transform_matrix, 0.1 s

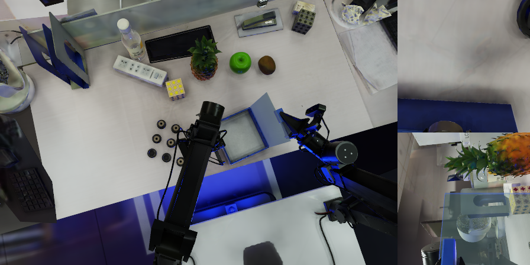R 348 -151 174, 82 57 5, -2 12 -99, 8. L 346 53 58, -1 -18 -98, 99 13 -3, 21. Camera 274 132 882, 13 -4 -99, -26 -96 1
right matrix: 0.567 -0.025 0.823 0.348 -0.816 0.119 0.565 -0.151 -0.112 -0.993 0.047 0.174; gripper: 0.008
left matrix: -0.137 0.991 -0.006 0.346 0.974 0.134 -0.182 0.053 -0.179 -0.031 -0.983 0.058; gripper: 0.021

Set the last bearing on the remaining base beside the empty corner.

right matrix: 0.573 -0.035 0.819 0.347 -0.811 0.118 0.573 -0.149 -0.116 -0.992 0.039 0.173; gripper: 0.000
left matrix: -0.118 0.993 0.008 0.345 0.973 0.117 -0.200 0.087 -0.200 -0.015 -0.980 0.059; gripper: 0.010
